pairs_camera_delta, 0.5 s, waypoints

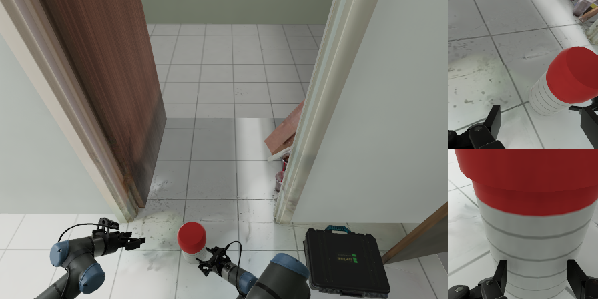R -103 506 1281, -68 -10 73, 64 -57 51, 61. L -355 359 1095, 53 10 84, 83 11 -54, 79. Camera 1373, 0 -67 -74

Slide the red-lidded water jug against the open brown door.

R: position x=-52 y=-50 z=+47 rotation rx=+0.1 ry=+2.7 rz=+3.1 grip=-1 | L: position x=+0 y=+0 z=+0 grip=+1
